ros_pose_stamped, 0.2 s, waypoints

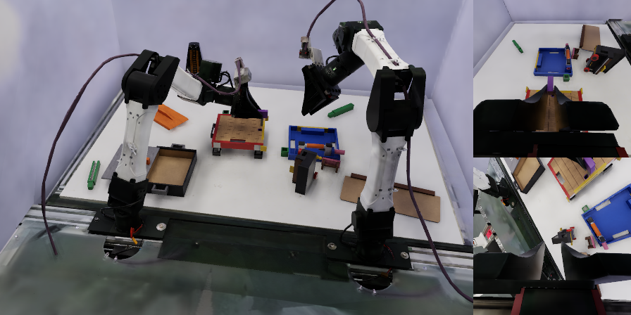R 281 -133 234, 0 68 -73, 76 -48 -45, 36. L 415 10 121, 8 -98 -19, -100 -8 -2, 12. Camera -714 -79 863, 77 11 -63, 14 -99 0
right_pose: {position: {x: 0.2808, y: -0.1328, z: 0.2338}, orientation: {x: -0.847, y: -0.387, z: -0.150, w: 0.332}}
right_gripper: {position: 0.0363}
left_pose: {position: {x: 0.4147, y: 0.0101, z: 0.1213}, orientation: {x: 0.561, y: -0.528, z: 0.474, w: 0.427}}
left_gripper: {position: 0.0118}

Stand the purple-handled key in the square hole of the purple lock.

right_pose: {position: {x: 0.2807, y: -0.1327, z: 0.2339}, orientation: {x: -0.847, y: -0.387, z: -0.150, w: 0.333}}
right_gripper: {position: 0.0365}
left_pose: {position: {x: 0.4096, y: 0.0142, z: 0.1164}, orientation: {x: 0.557, y: -0.527, z: 0.468, w: 0.438}}
left_gripper: {position: 0.0000}
